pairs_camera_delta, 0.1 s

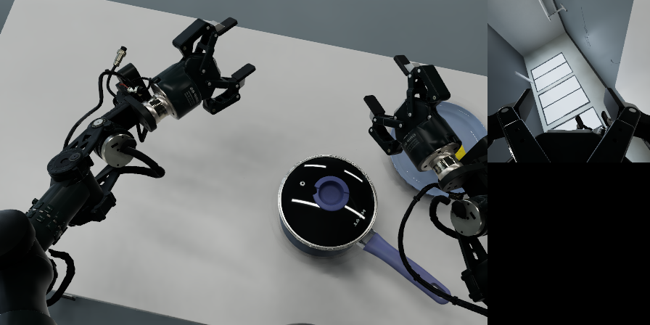R 218 -136 1036, -43 -79 44, -37 60 71, 88. L 1 -191 1053, 77 -59 25, -32 -69 -65, 88. Camera 1182, 0 -34 -94

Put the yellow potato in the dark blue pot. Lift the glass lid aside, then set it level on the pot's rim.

R: position x=+4 y=+3 z=+3 rotation rx=-1.3 ry=+0.0 rz=+1.0 | L: position x=+3 y=+4 z=+0 rotation rx=-1.3 ry=-0.4 rz=+0.1
